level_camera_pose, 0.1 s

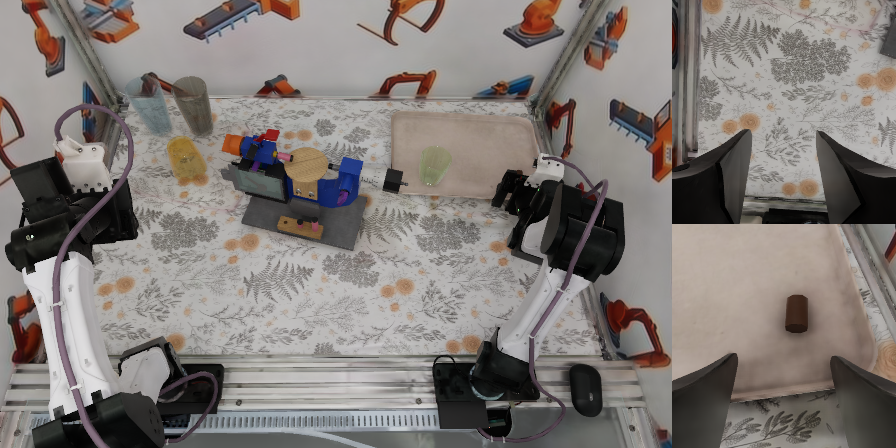R 456 923 621, 16 32 93, 98 5 -18, 76. L -373 720 406, -7 71 70, 99 0 10, 52. Camera 954, 2 87 49, 100 -2 0
R614731405516532593598505482076 L407680352493571570599500510052

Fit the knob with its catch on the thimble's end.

R617727407522527594597501476076 L407680351493571570600500510052
